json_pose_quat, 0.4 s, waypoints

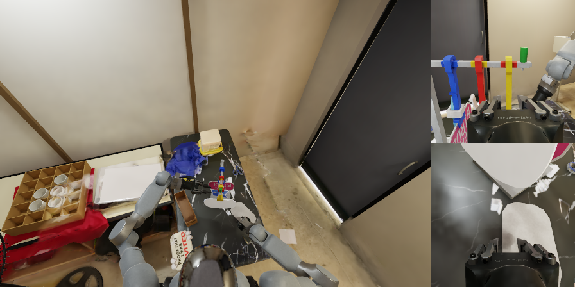R 457 -194 15, 58 22 -78, 63 -74 25, 35. L 537 9 297, -8 -96 -27, -100 8 1, 31. Camera -47 -12 1398, 66 -1 -75, -1 -100 1
{"right": {"position": [0.457, -0.194, 0.015], "rotation": [0.009, 0.872, 0.363, 0.329], "gripper": 0.035}, "left": {"position": [0.537, 0.009, 0.297], "rotation": [0.446, 0.545, -0.582, 0.406], "gripper": 0.031}}

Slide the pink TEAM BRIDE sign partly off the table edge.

{"right": {"position": [0.454, -0.199, 0.009], "rotation": [0.010, 0.874, 0.364, 0.321], "gripper": 0.034}, "left": {"position": [0.537, 0.008, 0.297], "rotation": [0.445, 0.545, -0.583, 0.406], "gripper": 0.032}}
